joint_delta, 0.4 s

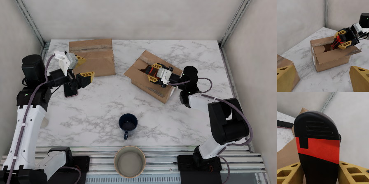R joints 15 94 42 49 -49 -37, 378 -82 218, 46 89 -4, 74 -36 57, 39. L joints 4 61 61 -21 57 18, 293 177 361, 54 -82 -18, -84 -55 0, 67. Camera -157 6 973, 49 -3 -87, -1 -100 3

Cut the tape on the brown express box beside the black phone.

R480481565428473492461 L500500500500500500499
